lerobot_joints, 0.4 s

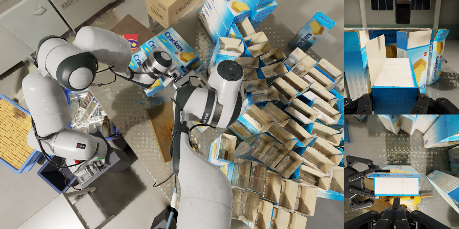R joints 21 16 15 -93 -4 109 36, 532 58 331, 0 0 -100, 0 -100 0, 0. L joints 38 32 -36 -120 -68 109 142, 543 92 218, -1 -99 -17, -100 1 1, 57. Camera 257 -41 1173, 16 20 -97, 77 -63 0
{"right_j1.pos": 21.0, "right_j2.pos": 16.2, "right_j3.pos": 15.3, "right_j4.pos": -92.8, "right_j5.pos": -4.4, "right_j6.pos": 108.6, "right_j7.pos": 36.3, "right_grip.pos": 1, "left_j1.pos": 38.3, "left_j2.pos": 32.3, "left_j3.pos": -36.0, "left_j4.pos": -120.5, "left_j5.pos": -67.8, "left_j6.pos": 109.4, "left_j7.pos": 142.1, "left_grip.pos": 64}

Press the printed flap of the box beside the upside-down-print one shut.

{"right_j1.pos": 21.1, "right_j2.pos": 25.8, "right_j3.pos": 14.2, "right_j4.pos": -78.9, "right_j5.pos": -6.1, "right_j6.pos": 103.8, "right_j7.pos": 34.3, "right_grip.pos": 0, "left_j1.pos": 38.3, "left_j2.pos": 32.3, "left_j3.pos": -36.0, "left_j4.pos": -120.5, "left_j5.pos": -67.8, "left_j6.pos": 109.4, "left_j7.pos": 142.1, "left_grip.pos": 64}
